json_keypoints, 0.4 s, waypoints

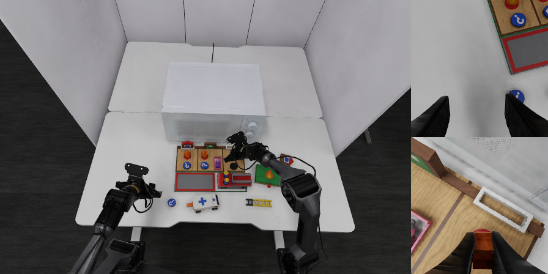R 452 -101 58, 43 26 -86, 52 -85 0, 16. L 227 259 192, 52 -11 -85, -21 -98 0, 50. Camera -93 47 1073, 52 -1 -85, 2 -100 2
{"right": {"points": [399.5, -132.2, 161.3, 442.2, -85.5, 57.9, 460.8, -115.7, 58.0]}, "left": {"points": [164.1, 272.0, 294.2, 219.1, 224.6, 192.4, 233.9, 293.4, 192.6]}}

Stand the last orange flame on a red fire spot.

{"right": {"points": [400.4, -132.6, 158.7, 446.7, -92.8, 54.9, 457.1, -109.9, 54.9]}, "left": {"points": [164.0, 272.1, 293.7, 218.8, 224.4, 191.9, 233.4, 293.3, 191.9]}}
